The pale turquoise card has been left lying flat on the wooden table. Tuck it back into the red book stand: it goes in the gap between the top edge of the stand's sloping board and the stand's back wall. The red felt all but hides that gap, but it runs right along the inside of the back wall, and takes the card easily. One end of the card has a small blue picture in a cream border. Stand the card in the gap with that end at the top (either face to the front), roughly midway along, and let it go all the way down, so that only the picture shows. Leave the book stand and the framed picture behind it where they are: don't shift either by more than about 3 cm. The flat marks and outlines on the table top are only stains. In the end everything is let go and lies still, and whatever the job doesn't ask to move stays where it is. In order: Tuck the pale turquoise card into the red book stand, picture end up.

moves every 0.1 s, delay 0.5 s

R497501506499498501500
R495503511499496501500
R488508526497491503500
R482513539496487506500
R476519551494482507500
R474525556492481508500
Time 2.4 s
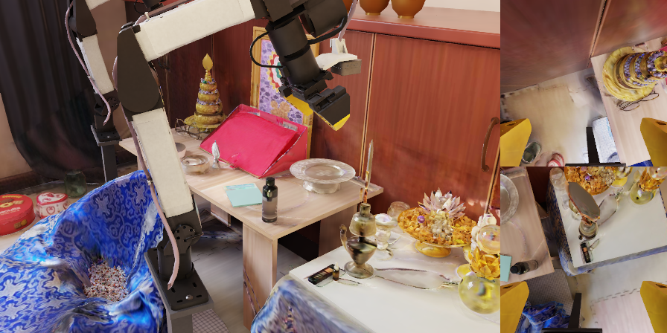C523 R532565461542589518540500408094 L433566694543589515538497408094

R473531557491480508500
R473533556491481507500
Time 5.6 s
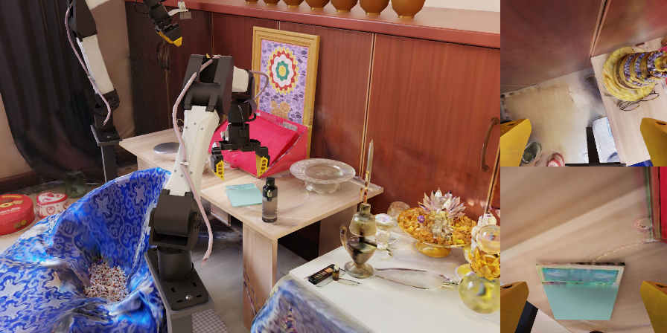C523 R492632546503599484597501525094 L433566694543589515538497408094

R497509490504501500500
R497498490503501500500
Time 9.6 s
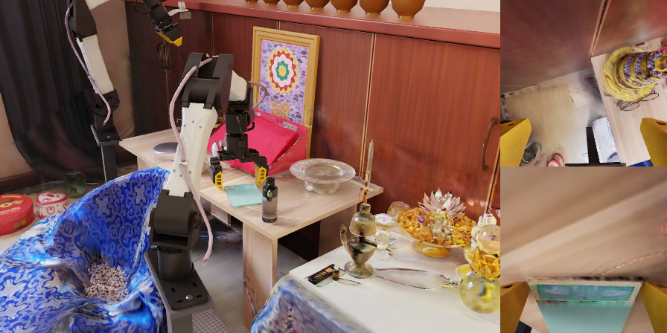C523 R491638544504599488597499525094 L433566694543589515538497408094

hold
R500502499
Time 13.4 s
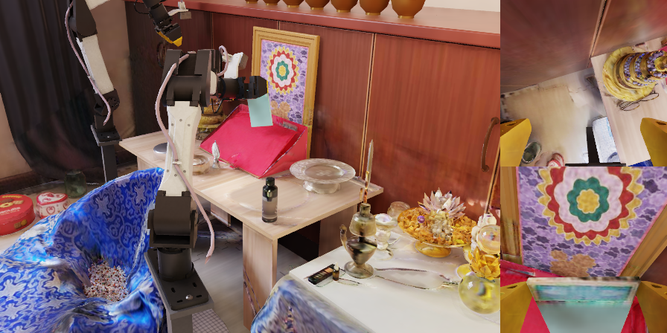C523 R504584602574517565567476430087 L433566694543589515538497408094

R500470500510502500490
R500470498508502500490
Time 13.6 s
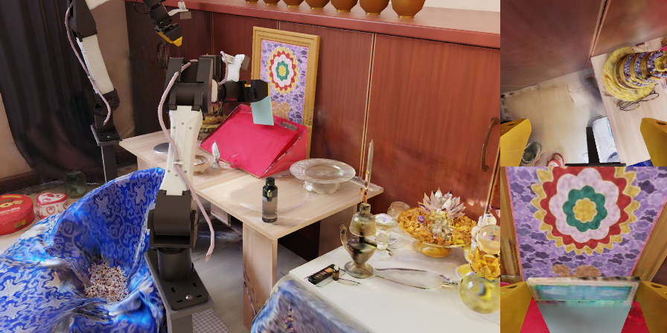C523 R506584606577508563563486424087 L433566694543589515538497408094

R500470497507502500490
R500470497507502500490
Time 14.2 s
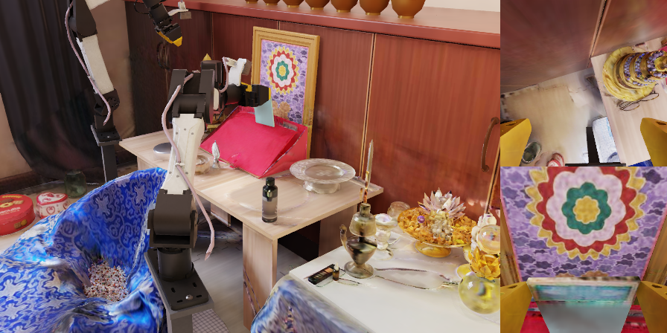C523 R508586610580504560560493420087 L433566694543589515538497408094

R498485497503500501490
R498485498
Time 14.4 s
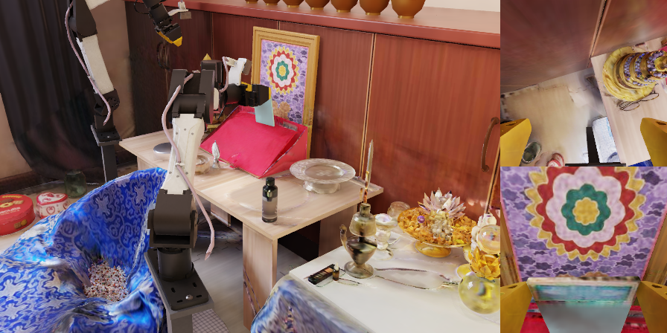C523 R508586610580503560560494420087 L433566694543589515538497408094

R499484497
R500485498
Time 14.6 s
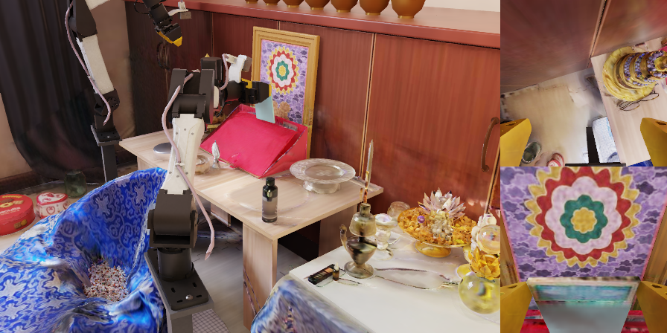C523 R508584610581502559559495419087 L433566694543589515538497408094

R500487497
R500488498
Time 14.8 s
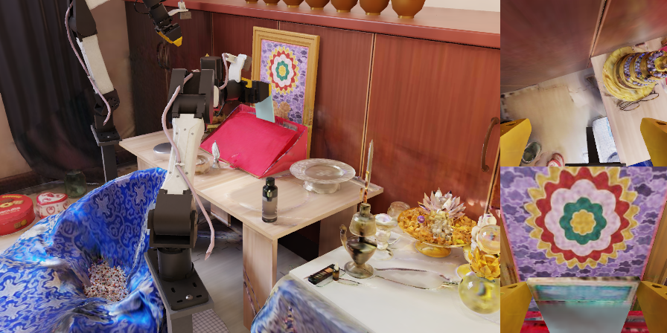C523 R508583610581502559559496419087 L433566694543589515538497408094

R500492498
R500497499
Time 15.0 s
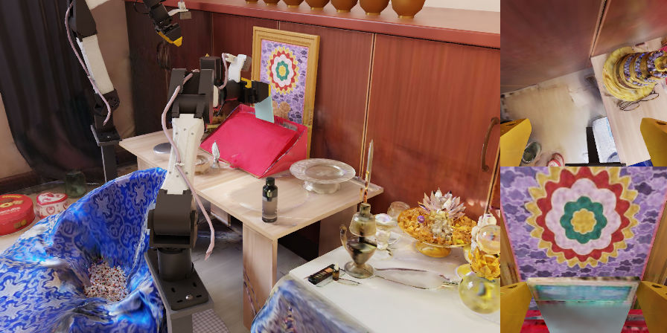C523 R508583610581502559559497419087 L433566694543589515538497408094

hold
R500504501
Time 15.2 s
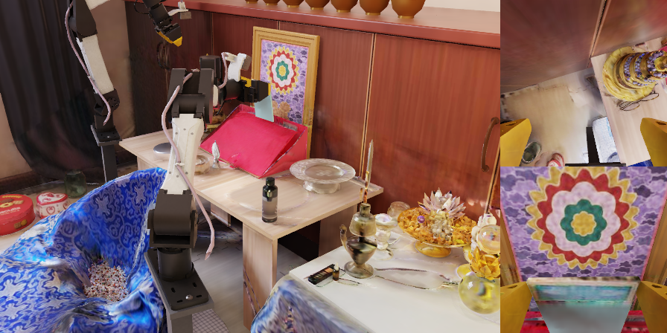C523 R508582610581502559559498419087 L433566694543589515538497408094

R500504501
R500503501
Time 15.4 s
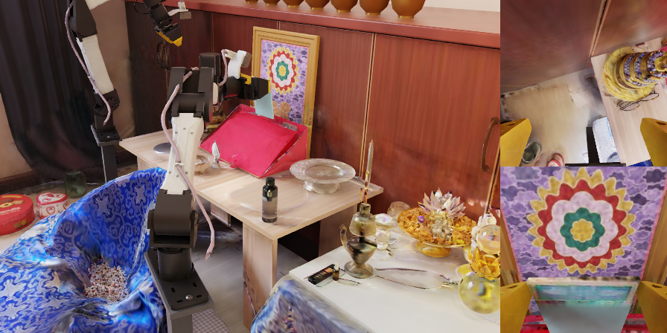C523 R508579609581501559559499419087 L433566694543589515538497408094

R500503501
R500503501
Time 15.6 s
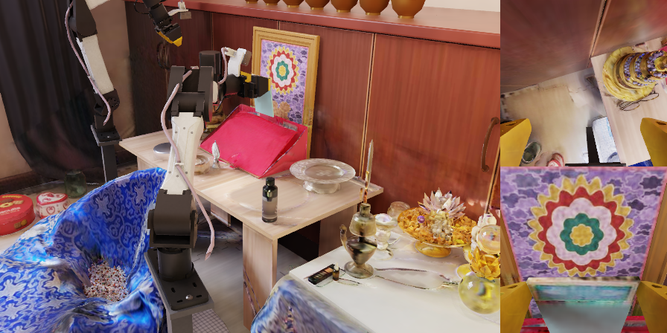C523 R508578609581500559559499419087 L433566694543589515538497408094

R500503501
R500503501
R500503501
R503502502500499500490
R506502503500498501490
R510503506
R513504509499498503490
R516509510499499503490
R519522510499499504490
R519540510496500504490
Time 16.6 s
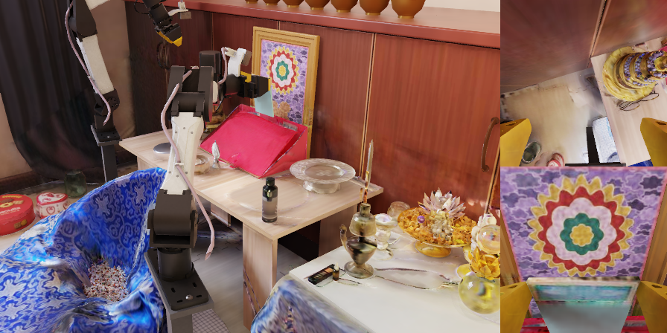C523 R508578609581500559559499419087 L433566694543589515538497408094

R517552510494500504490
R515558510493499505490
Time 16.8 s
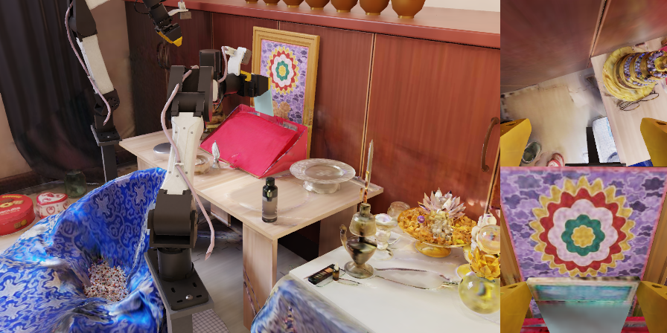C523 R507577610581501559559499419087 L433566694543589515538497408094

R515559509492499507490
R516560508493499507490
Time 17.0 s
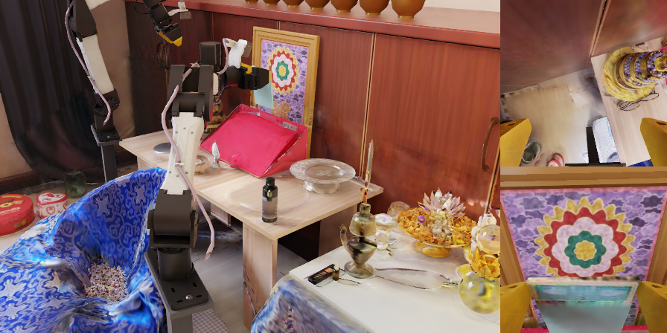C523 R508572610580500560560502420087 L433566694543589515538497408094

R516560507494500507490
R514560506494500506490
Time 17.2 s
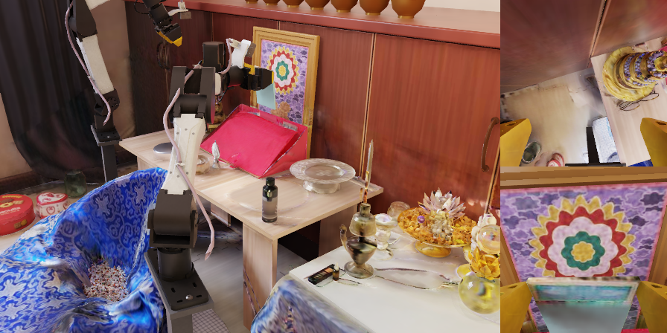C523 R510574611580502560559503420087 L433566694543589515538497408094

R513560506494500506490
R512556504495500505490
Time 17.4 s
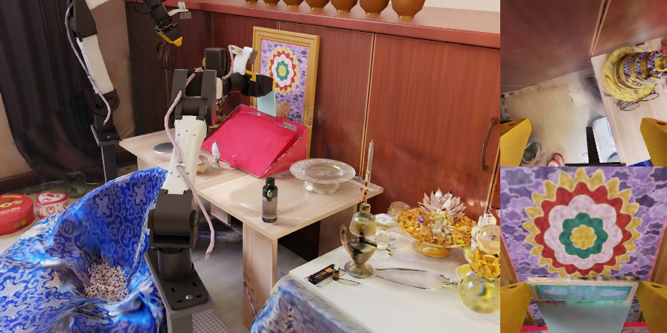C523 R511580612580506560560502420087 L433566694543589515538497408094

R511551503496500504490
R511546501496500503490
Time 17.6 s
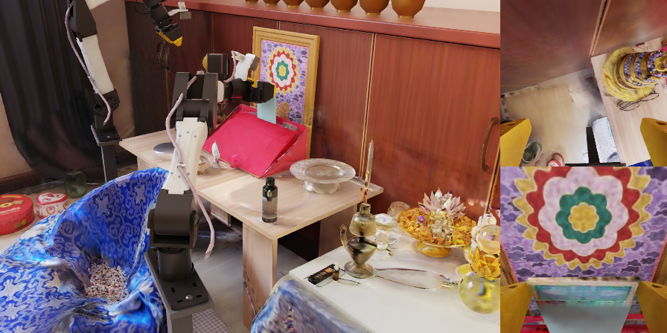C523 R512586613580510560560502420087 L433566694543589515538497408094

R511543500496500503490
R511541500496500502490
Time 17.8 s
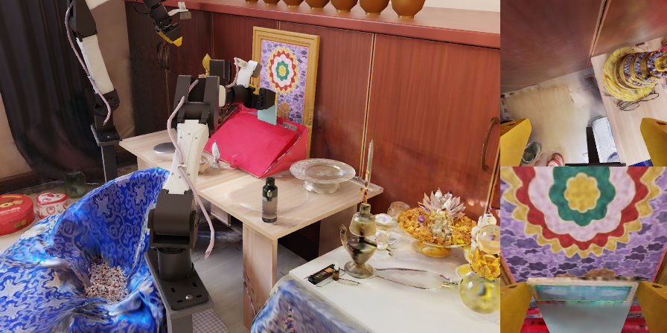C523 R513592613579513560560502420087 L433566694543589515538497408094

R511541499495501502490
R511541499494501502490
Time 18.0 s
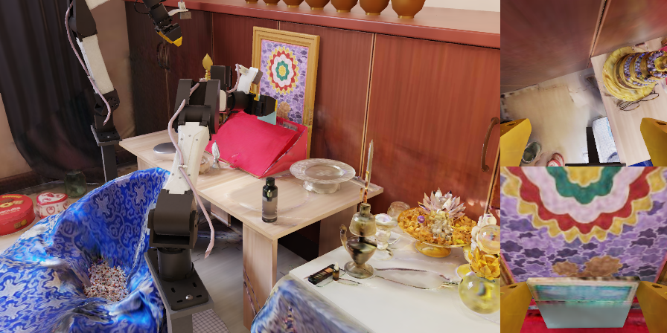C523 R513597614579515560560502420087 L433566694543589515538497408094

R511539498494501501490
R510536498495500501490
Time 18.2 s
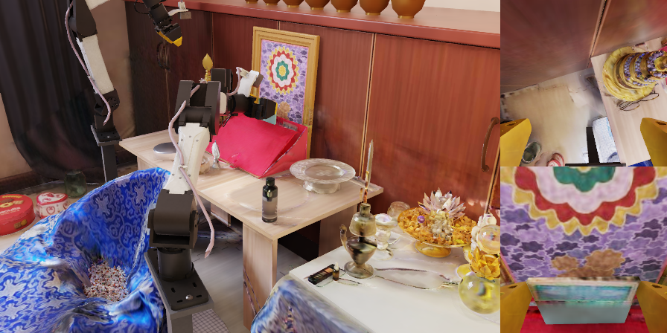C523 R513598614578516560560503420087 L433566694543589515538497408094

R510533498495500501490
R510534498494500501490
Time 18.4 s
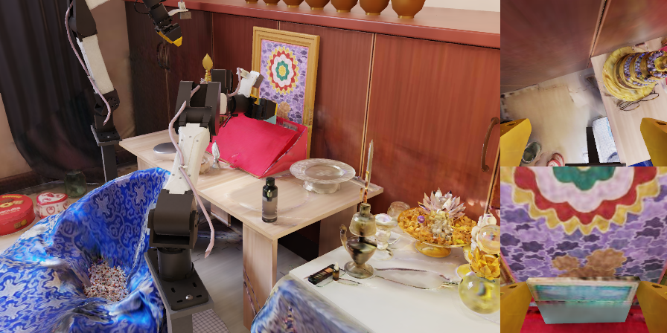C523 R513599615578516560560504420087 L433566694543589515538497408094

R511535498494501501490
R509533498494501501490
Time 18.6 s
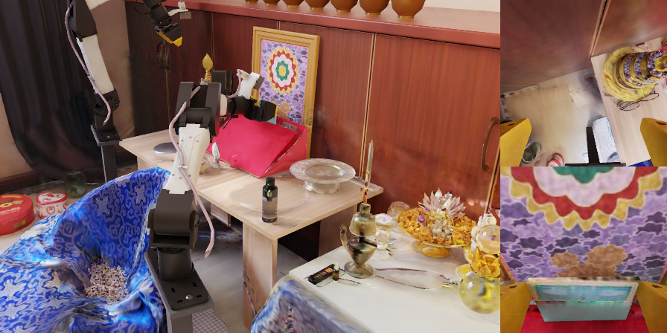C523 R513600615578516560560504420087 L433566694543589515538497408094

R506526498495500501490
R501512499
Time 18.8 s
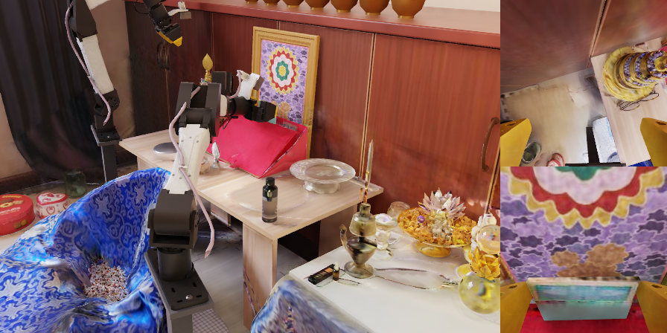C523 R513600615578516560561504420087 L433566694543589515538497408094

hold
hold
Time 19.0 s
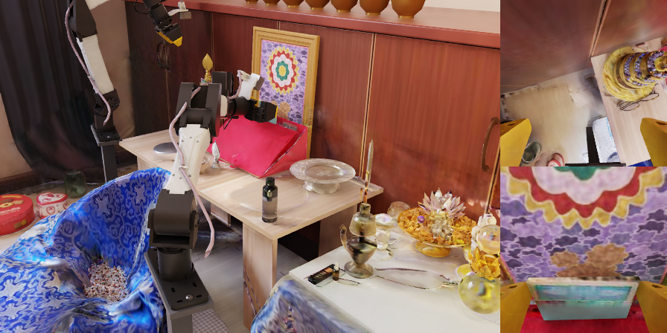C523 R513600615578516560561504421087 L433566694543589515538497408094

R499499500500500500514
R499499500500500500509
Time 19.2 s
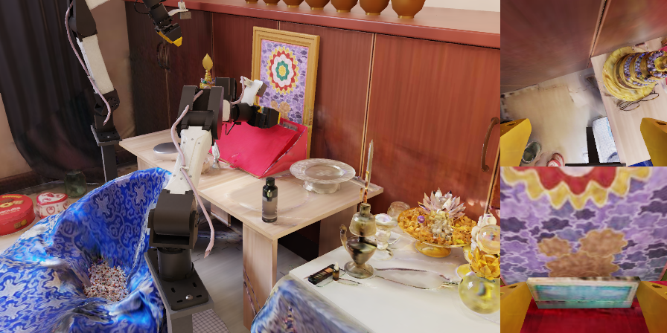C523 R516607614578519559560501420087 L433566694543589515538497408094

R499499500500500500506
R499498500
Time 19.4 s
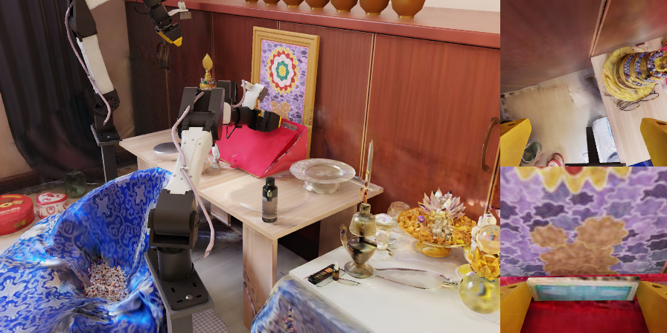C523 R516609614578520559560501420087 L433566694543589515538497408094

R499498500
R499498500
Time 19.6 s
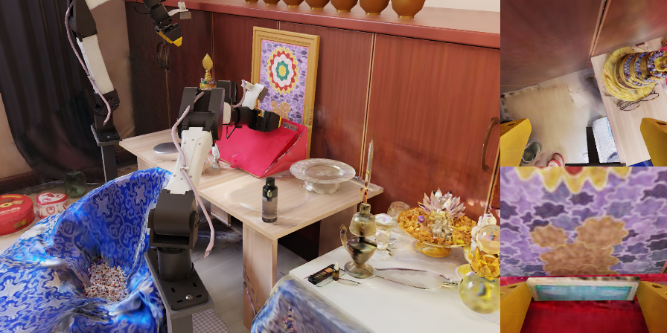C523 R516609614578520559560501420087 L433566694543589515538497408094

R497496498
R495494496
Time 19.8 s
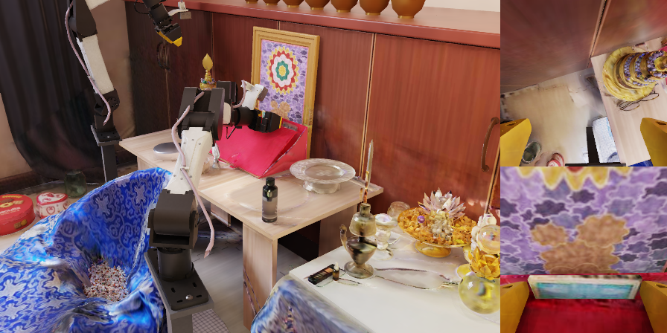C523 R516609614578520559560501420093 L433566694543589515538497408094

R488485492
R482470489
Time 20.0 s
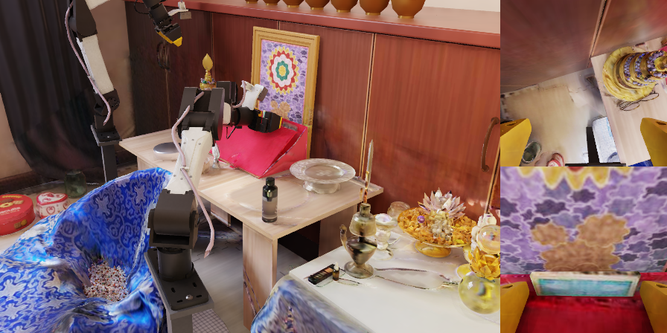C523 R516609614578520559560501420093 L433566694543589515538497408094

R478461485
R472452484504500498500
R474447486506500498500
